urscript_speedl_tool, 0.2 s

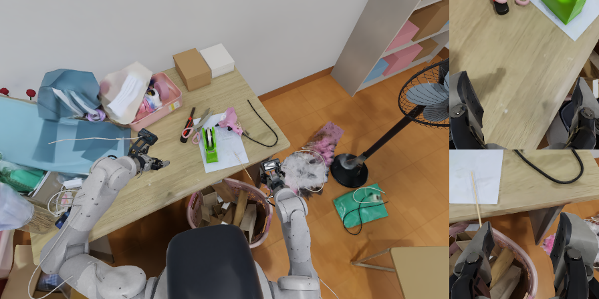R 193 1008 439, -21 43 88, 96 -6 27, 61. L -263 897 439, 39 71 59, 85 -3 -52, 100. Camera 1874, 0 89 47, 100 0 0

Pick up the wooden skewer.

speedl(in_tool([-0.088, -0.106, -0.041, 0.21, -0.34, -0.26]), a=5) # right
rq_move(173) # right
speedl(in_tool([-0.112, 0.186, 0.071, -0.31, -0.23, 0.23]), a=5) # left
rq_move(82) # left
